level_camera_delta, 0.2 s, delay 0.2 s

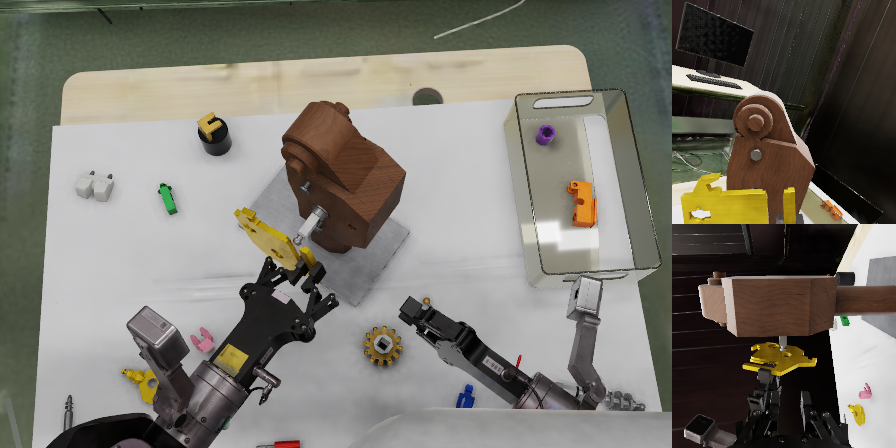R 84 765 159, -79 6 61, 3 100 -5, 20. L -28 738 199, 59 6 81, 78 -32 -54, 11. Camera 964, 0 95 32, 100 0 0

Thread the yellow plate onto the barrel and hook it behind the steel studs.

R500500500500500500501 L513494503503498496489
